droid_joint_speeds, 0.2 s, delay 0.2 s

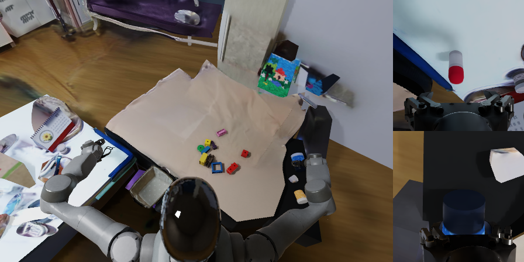R joints -157 -35 73 37 -80 16 22, 605 -675 -69, 49 -11 -87, -7 98 -16, 77. L joints 142 26 -75 -65 54 -7 25, 638 676 45, 61 42 -67, -52 85 6, 95. Camera -92 -14 1265, 57 2 -82, 3 -100 0

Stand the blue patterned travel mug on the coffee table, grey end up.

[0.68, 0.27, -0.11, 0.45, -0.28, 0.32, -0.06, 0.63, 0.00, 0.00, 0.00, 0.00, 0.00, 0.00, 0.00, 0.00]
